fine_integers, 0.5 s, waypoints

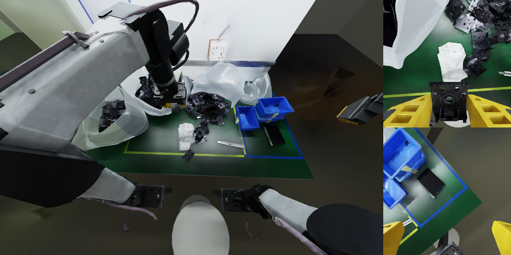R 181 -434 301, 37 -28 -89, -63 -77 -2, 94. L 313 72 220, 16 -8 -98, -1 -100 8, 36. Camera 43 -1 536, 48 3 -88, 4 -100 -1
18104,-43412,30057,27488,-9908,6798,9400,31314,7202,21991,30505,-114,2520,3581

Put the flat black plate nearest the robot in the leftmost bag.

18126,-43432,30082,27473,-9909,6820,9400,32445,27694,22215,31435,1778,2928,3020
